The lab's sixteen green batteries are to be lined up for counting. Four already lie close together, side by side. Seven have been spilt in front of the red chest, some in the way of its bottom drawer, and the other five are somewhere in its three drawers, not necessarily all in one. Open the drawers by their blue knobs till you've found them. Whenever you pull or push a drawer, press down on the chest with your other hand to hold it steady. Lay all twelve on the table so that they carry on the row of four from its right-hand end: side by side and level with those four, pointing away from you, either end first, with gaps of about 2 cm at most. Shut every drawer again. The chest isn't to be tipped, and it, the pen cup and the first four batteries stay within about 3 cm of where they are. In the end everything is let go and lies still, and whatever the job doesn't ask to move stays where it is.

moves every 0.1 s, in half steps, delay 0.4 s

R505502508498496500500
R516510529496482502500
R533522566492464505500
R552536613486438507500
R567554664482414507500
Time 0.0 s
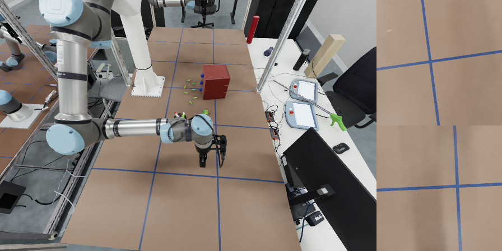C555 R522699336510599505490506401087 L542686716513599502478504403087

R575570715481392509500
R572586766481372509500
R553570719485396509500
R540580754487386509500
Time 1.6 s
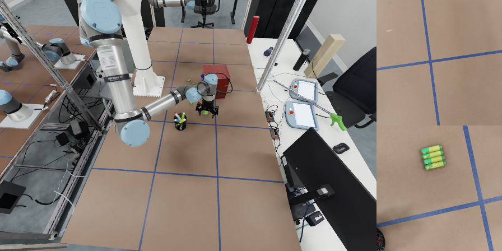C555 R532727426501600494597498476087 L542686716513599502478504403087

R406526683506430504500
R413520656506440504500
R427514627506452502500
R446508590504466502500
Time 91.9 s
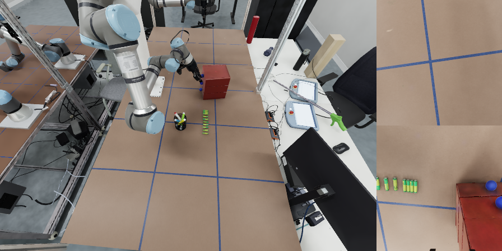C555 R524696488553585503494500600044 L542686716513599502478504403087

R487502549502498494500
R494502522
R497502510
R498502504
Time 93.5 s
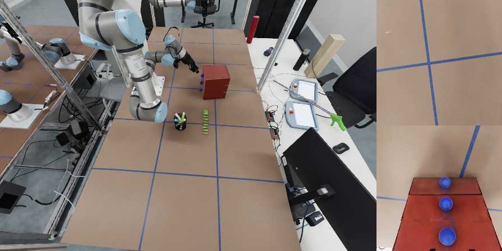C555 R519699516564577506490500600044 L544687713513599501478504403087

L616526256484490497500
L580520316488492499500
L586524262484490499500
L584526204480490501500
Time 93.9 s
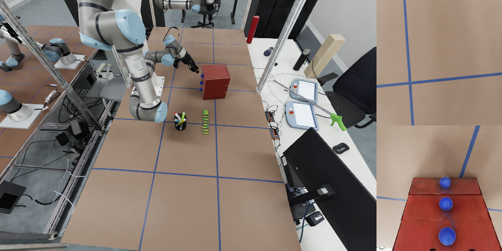C555 R519699516564577506490500600044 L559689693515599498482501402087

L565522249484492501500
L557522193478490504500
L534514269484492503500
L524514212478490505500
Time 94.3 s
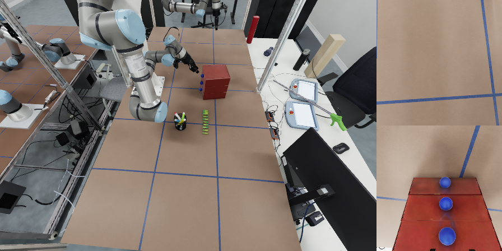C555 R519699516564577506490500600044 L571692666516598493485495401087

L513508279484492503500
L498506215478490505500
L495504280482492505500
L477500221479490509500
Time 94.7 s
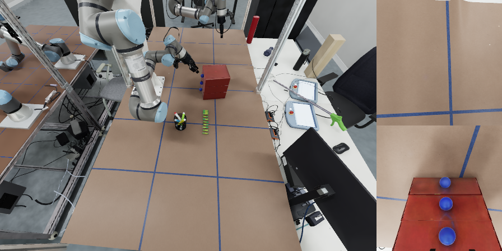C555 R519699516564577506490500600044 L579694633515598486489487401087

L479500287482492507500
L460494234479490511500
L466494298485492509500
L445486253481490511500
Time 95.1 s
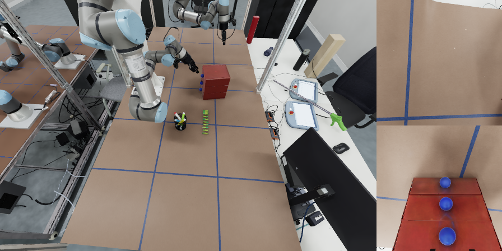C555 R519699516564577506490500600044 L580695603514597478494479402087

L427478228477490514500
L437480278481492511500
L426474271481492513500
L423472287481492513500
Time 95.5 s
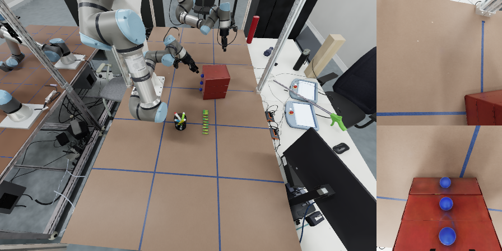C555 R519699516564577506490500600044 L576695575511595471498471404087

L424472305483492513500
L437476344487494511500
L455482395491496509500
L472488436494498504500
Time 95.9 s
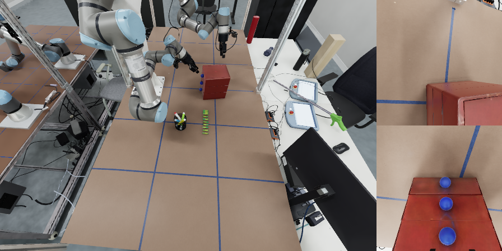C555 R519699516564577506490500600044 L568693546508593464504464407087

L484494467
L491496483
L495498490
L498500494
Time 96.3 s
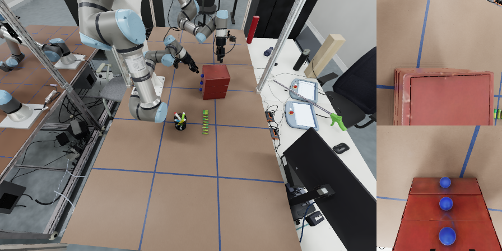C555 R519699516564577506490500600044 L561690527505591459508458409087

L498500494
L500500496
hold
hold
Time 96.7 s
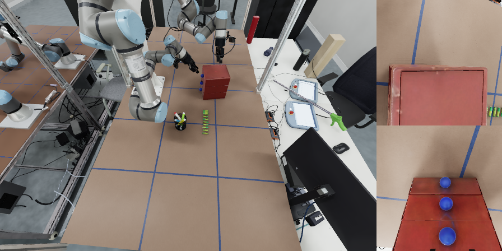C555 R519699516564577506490500600044 L560689524504591458509458410087

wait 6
R506508500 L498512500500500500460
R510514501 L498524500500500500460
R514522501 L500536500500500500460
R516526501 L500544502
R516528501 L500548504502500500460
R516528499 L500546506502500500460
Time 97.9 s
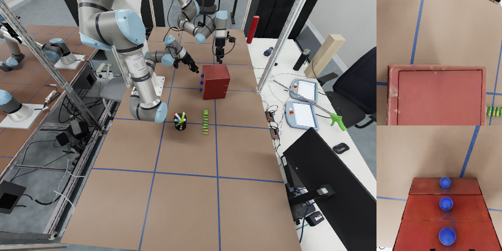C555 R519699516564577506490500600044 L559690523504590458508457410087

R514522499 L500538506502500500460
R514522499 L500528506500500500461
R514522499 L502522506500498500467
R514524499 L502516506500498502480
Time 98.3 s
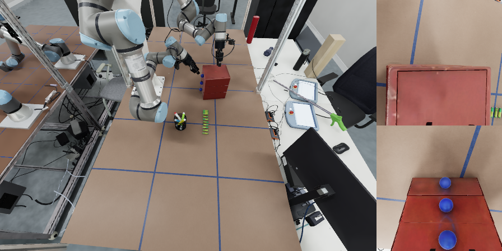C555 R521702517564577506490500600044 L559694523504590458508457410048

R514524499 L502512506500498502494
R512522499 L500510504
R512522499 L500510504
R510520499 L500508504
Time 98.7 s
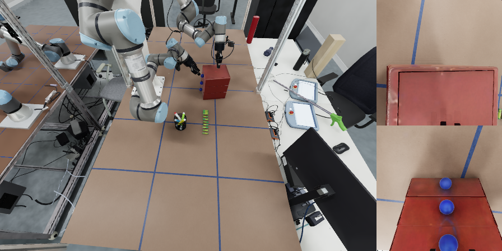C555 R523705517564577506490500600044 L559697523504590458508457410011

R510518499 L500508504
R510516499 L500508504
R508514499 L500506504
R508512499 L500506504
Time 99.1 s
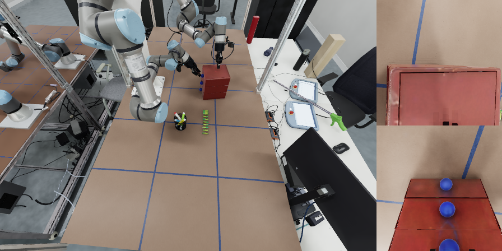C555 R524707517564577506490500600044 L559698523504590458509457410008

R508510499 L500506504
R508510499 L500506504
R508508499 L500506504
R506508502 L500506504
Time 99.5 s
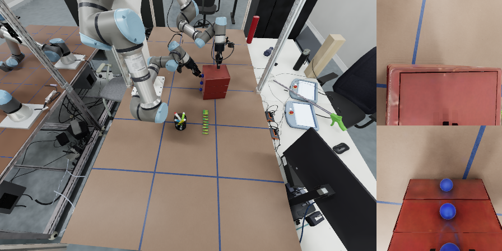C555 R525709516564577506490500600044 L559698523504590458509457410008

R506508502 L500504504
R506508502
R506506502
R506506502
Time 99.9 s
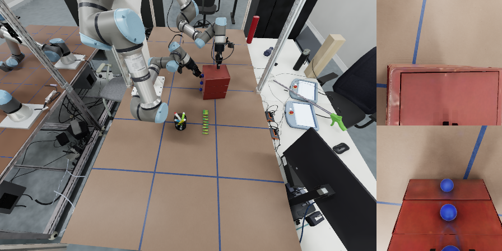C555 R526710516564577506490500600044 L559699523504591458509457410008

R506506502 L500500498
R506506502
R504504502
R504502502 L500502498
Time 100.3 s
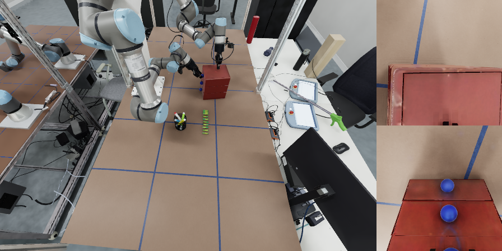C555 R527711516564577506490500600044 L559700524504591458509458410008

R502502502
R502500502500500500460
R502500502500500500460 L500502500
R502500502500500500460
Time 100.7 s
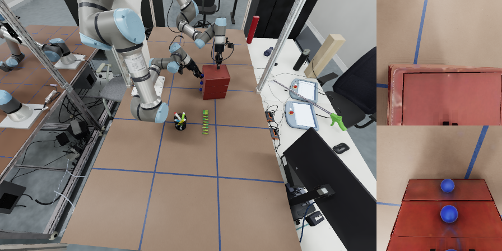C555 R527712516564577506490500600044 L559700524504591458509458410008

hold
R500500502500500500471
R500500502500500500472
R500500500500500500472
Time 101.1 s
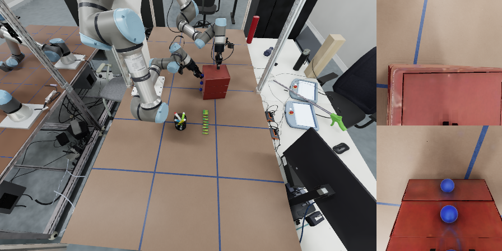C555 R527712516564577506490500600037 L559700524504591458509458410008

R500500500500500500472
hold
hold
hold
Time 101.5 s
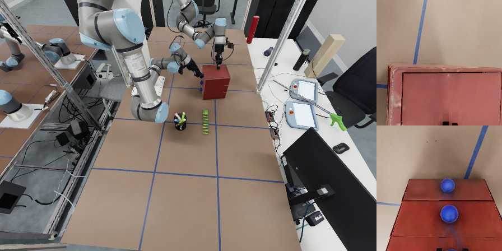C555 R527712517564577506490500600028 L559700524504590458509457410008

hold
hold
hold
L500502500
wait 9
R488500499
R476500498
R464500496
R456500497
R452500495
R450500495
R456500495
R456500495
R454500495
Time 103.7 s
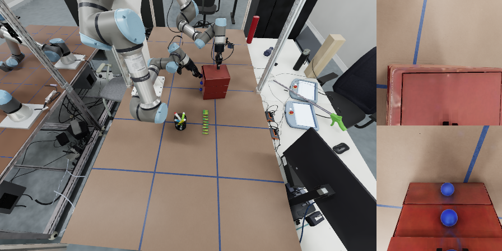C555 R524712516564577506490500600028 L560700524504590457509457410008

R452500495
R450500495
R450500495
R450500495
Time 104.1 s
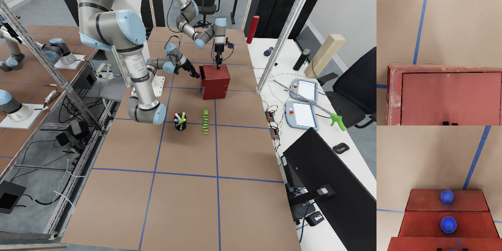C555 R519712516564577506490500600028 L560700524504590457509457410008

R456500495
R454500495
R454500495
R452500495
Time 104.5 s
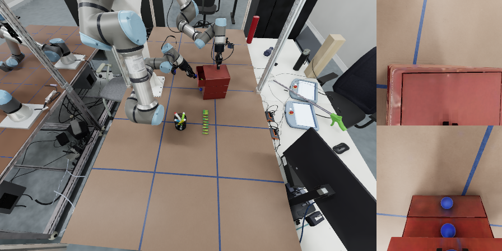C555 R513712515564577506490500600028 L560700524504590457509457410008

R450500495
R450500495
R452500495
R456500495
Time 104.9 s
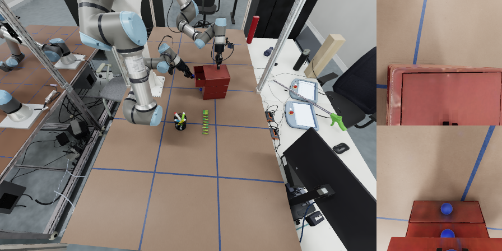C555 R508712515564577506490500600028 L560700524504590457509457410008

R466500496
R470500496
R472500496
R472500496
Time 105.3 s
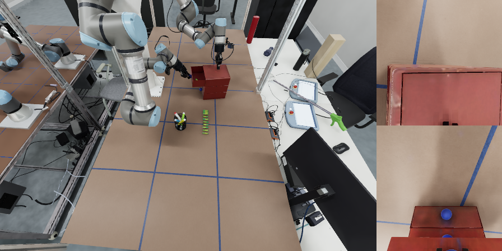C555 R502712514564577506490500600028 L560700524504590457509457410008

R472500496
R474500498
R474500498
R476500498
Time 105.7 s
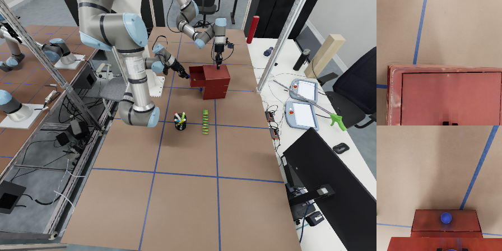C555 R499712514564577506490500600028 L560700524504590457509457410008

R478500498
R480500497
R482500497
R484500497
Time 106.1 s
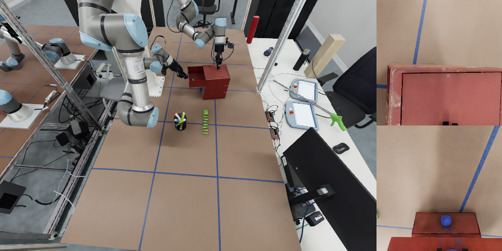C555 R496712514564577506490500600028 L560700524504590457509457410008

R486500499
R486500499
R488500499
R488500499
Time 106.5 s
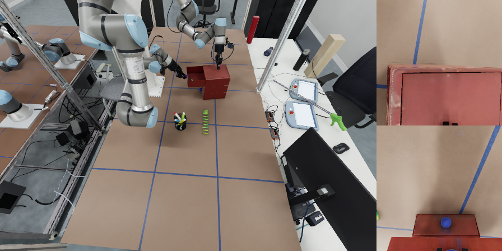C555 R493712513564577506490500600028 L560700524504590457509457410008

R488500499
R488500499
R490500499
R490500499
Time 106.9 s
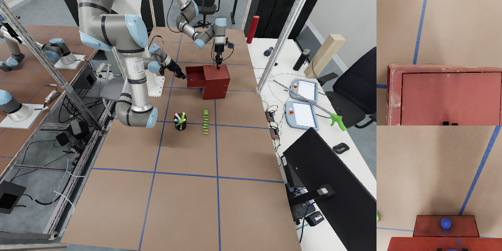C555 R492712513564577506490500600028 L560700524504590457509457410008

R490500499
R488500499
R488500499
R488500499
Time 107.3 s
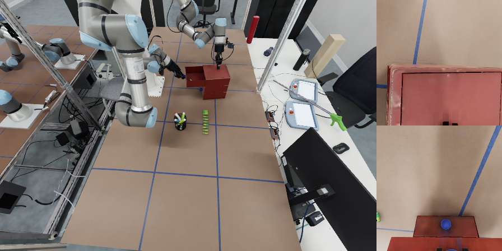C555 R491712513564577506490500600028 L560700524504590457509457410008

R492500499
R494500498
R496500498
R496500498
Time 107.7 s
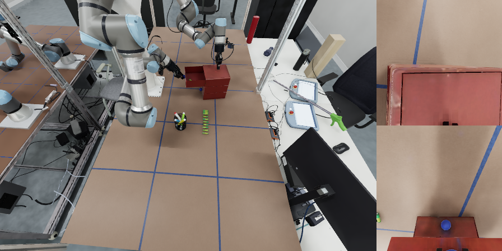C555 R490712513564577506490500600028 L560700524504590457509457410008

hold
hold
hold
hold
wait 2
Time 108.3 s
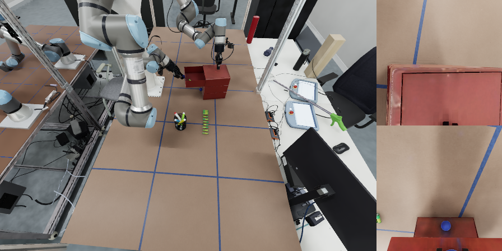C555 R489712513564577506490500600028 L560700524504590457509457410008

hold
R502498500500500500514
R502498500500500500510
R496480500500500500510
R490460501500500500510
R496426498502508504507
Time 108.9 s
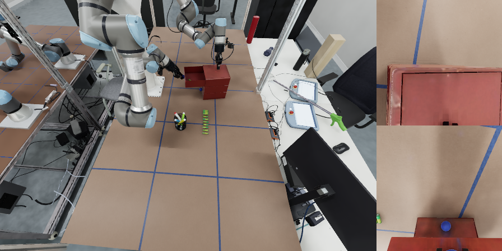C555 R489712513564577506490500600028 L560700524504590457509457410008

R502402498503514508500
R518380495505524516500
R532368492507532520500
R537370491507534522488
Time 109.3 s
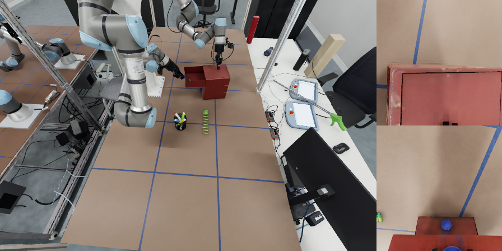C555 R489710512564577506490500600039 L560700524504590457509457410008

R537378491507534522488
R528410494505524516488
R520440495503516512490
R510466497502510506500
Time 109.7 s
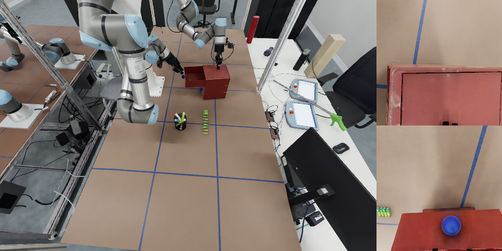C555 R490697512560580502499499600038 L560700524504590457509457410008

R506482500502504504500
R504490502
R502494502
R502496502
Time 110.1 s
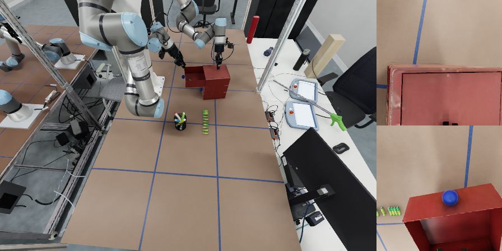C555 R494686511554584497510497599026 L560700524504590457509457410008

hold
hold
hold
hold
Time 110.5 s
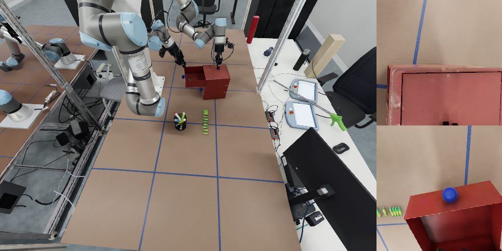C555 R494684511553585497512497599026 L560700524504590457509457410008

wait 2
R502504500500504502500
R504516498501512508500
R510534493503522518500
R515554489504538530500
R523568486507552542500
R529572484509566549500
R535568484512578555500
R539556483514586557500
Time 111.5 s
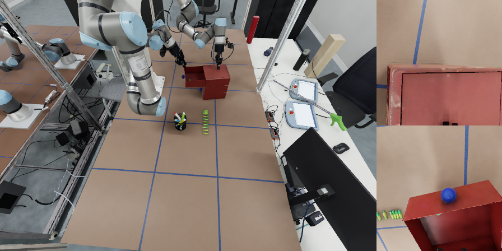C555 R495685511550587496516496599026 L560700524504590457509457410008

R543540487514590559500
R544522493514590555500
R544508497514584551500
R540496501511574543500
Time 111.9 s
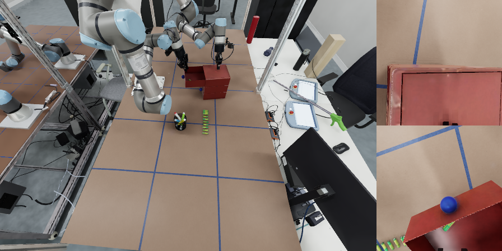C555 R498694510530595489541497591026 L560700524504590457509457410008

R532492502508556532500
R522492500505536522500
R512496499503522512500
R506498500500512506500
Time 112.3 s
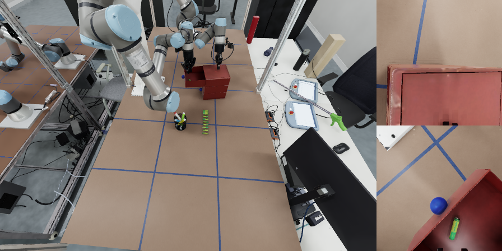C555 R503697509503599489570505571026 L560700524504590457509457410008

R502500498500506504500
hold
hold
hold
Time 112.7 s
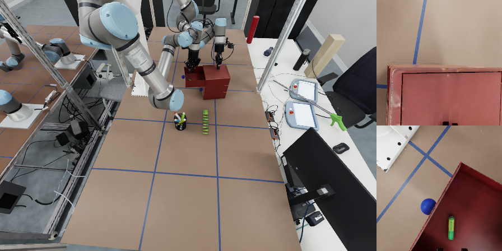C555 R506696509491599493581511557026 L560700524504590457509457410008

hold
hold
hold
hold
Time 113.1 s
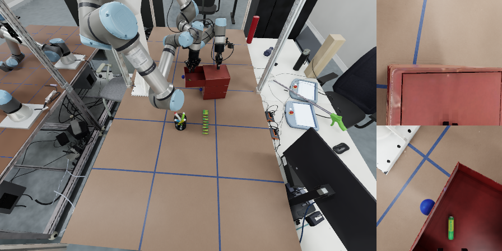C555 R506696509490599494582512556026 L560700524504590457509457410008

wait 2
R500514500
R500526500
R500536500
R498544500
R496548500500502500500
R496548500
R496550500
R496550500
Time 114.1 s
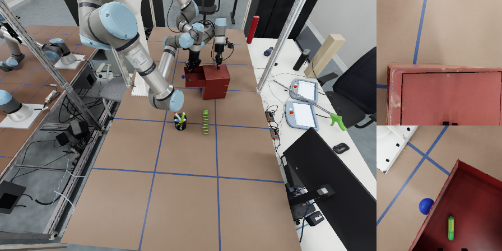C555 R507698508490599493582512555026 L560700524504590457509457410008

R496550500
R496550500
R496552500500502500500
R496550502
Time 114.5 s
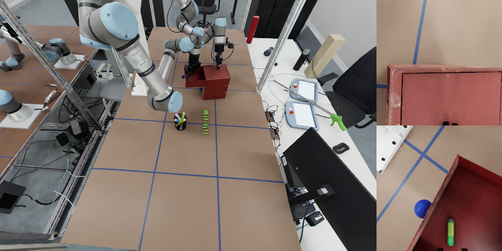C555 R507704508490599493583513555026 L560700524504590457509457410008

R494550500
R494548500
R494538500
R494528500
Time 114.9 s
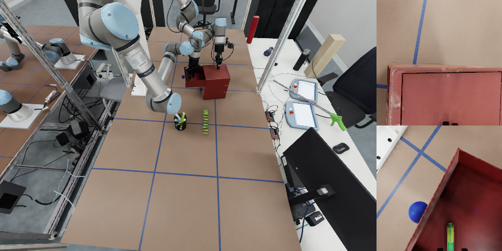C555 R506710508490599493583513554026 L560700524504590457509457410008

R496518502500500500487
R496510502500500500487
R498506502500500500487
R498504502
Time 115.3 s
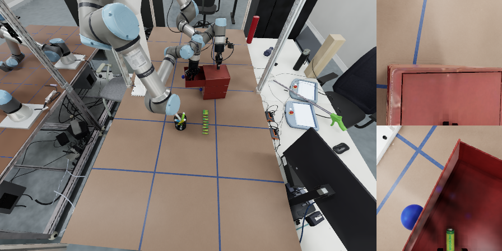C555 R506715508489599493583513554026 L560700524504590457509457410008

R498502502500500500485
R498500502500500500487
R496500502500500500487
R496500502500500500487
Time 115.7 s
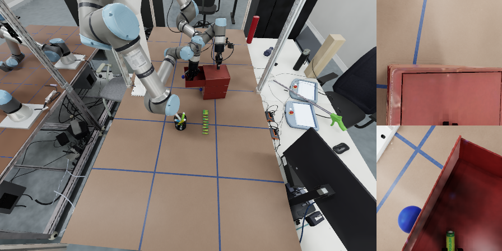C555 R506717508490599493584513554014 L560700524504590457509457410008

R498478502500500500492
R500456504500500500492
R502418506502500500492
R507386508
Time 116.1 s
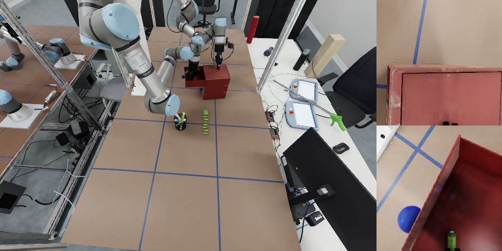C555 R506717508490599493584513553008 L560700524504590457509457410008

R509368489502494498492
R514360473502490498492
R520368440502482498492
R524380414502478498492
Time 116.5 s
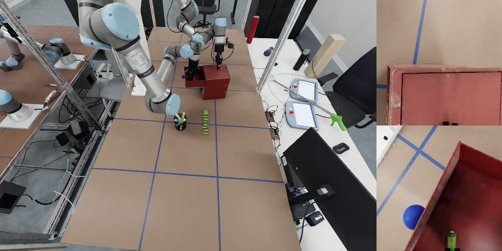C555 R506713508489599493584513553008 L560700524504590457509457410008

R525396402504474498492
R525410398504474498492
R519438421502480498492
R510460447502488498492
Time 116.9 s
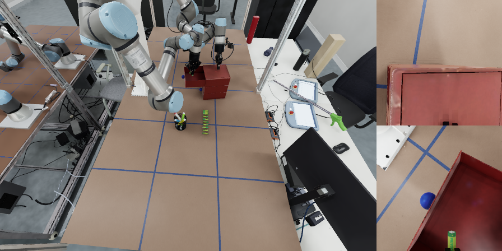C555 R508697505490599493582512556008 L560700524504590457509457410008

R506478470500492498492
R503488486
R502494494
R500496496
